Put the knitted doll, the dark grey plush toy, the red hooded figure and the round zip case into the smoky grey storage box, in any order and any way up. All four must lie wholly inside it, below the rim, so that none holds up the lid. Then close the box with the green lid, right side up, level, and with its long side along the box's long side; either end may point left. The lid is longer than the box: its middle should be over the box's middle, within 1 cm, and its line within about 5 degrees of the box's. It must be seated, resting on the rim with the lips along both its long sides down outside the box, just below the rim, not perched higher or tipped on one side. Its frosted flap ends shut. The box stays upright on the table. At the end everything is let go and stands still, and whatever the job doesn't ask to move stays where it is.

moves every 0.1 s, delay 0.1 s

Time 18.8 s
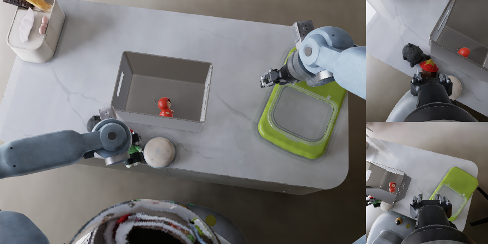C573 R561724345489598518598508517054e604594268 L455768312497598520595496531054e373672273

L500483498
L500465496
L502451500501504499490
L502448500501507499490
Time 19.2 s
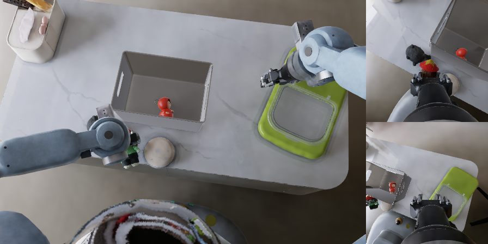C573 R561724345489598518598508517054e604594268 L455760311497598519595497530054e372669273

L501447500501509500490e490471506
L502447501501511500490e490469507
L501446502502512499490
L500447501502512499490
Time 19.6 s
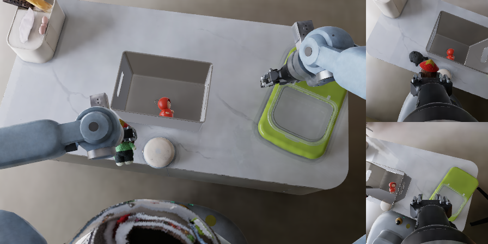C573 R561724345489598518598508517054e604594268 L455740309500598518599497517054e368660275

L500467502502507500490
L501487504
hold
hold
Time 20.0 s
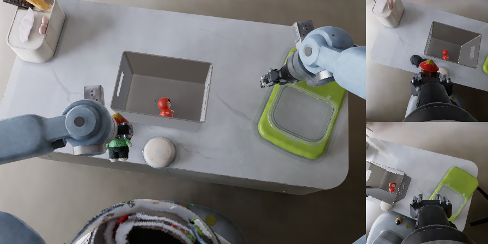C573 R561724345489598518598508517054e604594268 L455729310501598520600497509054e366655275

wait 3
L512495509500502495490
L523491519501505491490
L523489524503504491490
L523493524502504494490e506495512
L526496524501505495490e511497519
